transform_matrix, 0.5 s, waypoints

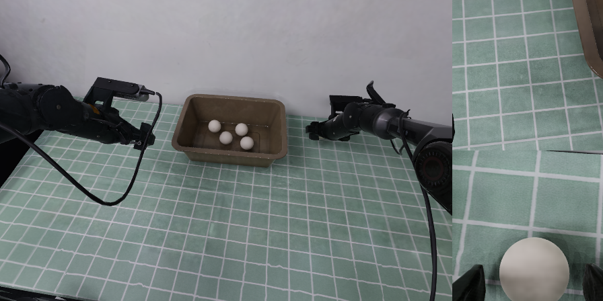R 558 -243 22, 51 5 -86, 10 -100 -1, 60. L 355 252 168, 54 -7 -84, -13 -99 0, 100. Camera 34 -11 558, 61 8 -78, 14 -99 0
right matrix: 0.857 0.098 0.506 0.558 0.081 -0.995 0.055 -0.243 0.509 -0.006 -0.861 0.022; gripper: 0.060
left matrix: 0.833 -0.129 0.538 0.355 -0.109 -0.992 -0.071 0.252 0.543 0.000 -0.840 0.168; gripper: 0.100

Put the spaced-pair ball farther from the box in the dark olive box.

right matrix: 0.847 0.094 0.523 0.563 0.076 -0.996 0.055 -0.242 0.526 -0.007 -0.850 0.025; gripper: 0.043
left matrix: 0.833 -0.129 0.538 0.356 -0.109 -0.992 -0.070 0.252 0.543 0.000 -0.840 0.168
